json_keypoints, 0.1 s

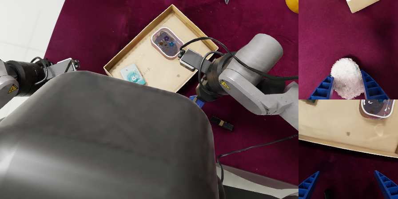R 310 -155 93, 8 19 -98, 95 -33 1, 94. L 231 240 31, 26 -32 -91, -81 -59 -2, 42. Camera 90 -53 949, 16 4 -99, 25 -97 0
{"right": {"points": [300.4, -177.8, 210.3, 255.9, -136.0, 92.3, 363.5, -173.2, 93.5]}, "left": {"points": [200.3, 277.9, 140.0, 206.3, 221.2, 29.9, 256.4, 257.9, 31.3]}}

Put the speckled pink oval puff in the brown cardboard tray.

{"right": {"points": [256.2, -225.7, 209.3, 205.1, -195.8, 90.3, 315.9, -223.8, 90.6]}, "left": {"points": [213.9, 258.2, 174.6, 223.6, 203.7, 65.0, 265.9, 233.2, 66.3]}}
